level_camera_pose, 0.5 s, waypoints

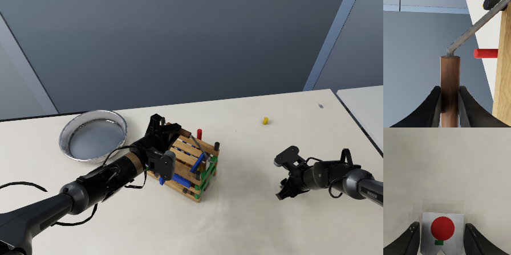R 304 707 372, -8 93 35, 84 -13 53, 41. L -43 513 426, 65 20 73, -10 98 -17, 17. Camera 746, 0 76 65, 100 0 0
R576677343492593535584487553041 L489628356565520573490598483017

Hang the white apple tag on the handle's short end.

R575669342498588547553462575030 L489628356565520573490598482004
